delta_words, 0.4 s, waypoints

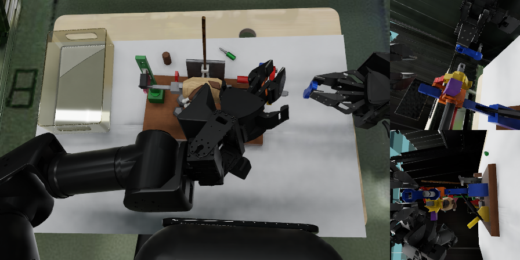R 213 655 282, -99 -6 16, -16 -3 -99, 23. L 111 575 278, 59 16 79, -79 33 52, 22. Camera 821, -6 96 29, 100 6 0

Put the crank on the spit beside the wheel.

R left 45 down 9 near 6 tipaway 6 ccw 6 tipright 3 close 23 L right 0 tipaway 0 open 1
